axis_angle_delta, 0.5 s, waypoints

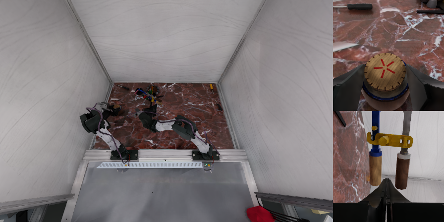R 357 84 152, 99 -7 -9, 9 3 100, 0. L 386 433 77, 92 -38 -7, -38 -93 2, 56. Camera -178 4 964, 51 -1 -86, 0 -100 1

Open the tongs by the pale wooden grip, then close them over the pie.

right position: 0.0 0.0 0.0; rotation: 0.86 -0.06 0.51 0.1
left position: 0.9 -2.5 6.2; rotation: 0.05 -0.17 -0.98 8.3; gripper: 1.5
